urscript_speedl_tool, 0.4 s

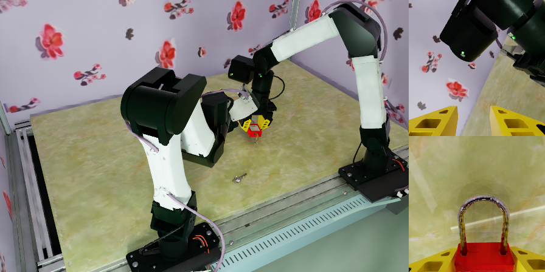R 151 653 962, -11 99 -3, 98 11 18, 38. L 55 504 874, 20 1 98, 54 83 -12, 26. Camera 693, 0 58 81, 100 0 0

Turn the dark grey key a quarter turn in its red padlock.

speedl(in_tool([-0.004, 0.005, 0.015, -0.02, -0.02, 0.01]), a=5) # right
rq_move(255) # right
speedl(in_tool([0.000, 0.000, 0.000, 0.00, 0.00, 0.00]), a=5) # left
rq_move(184) # left
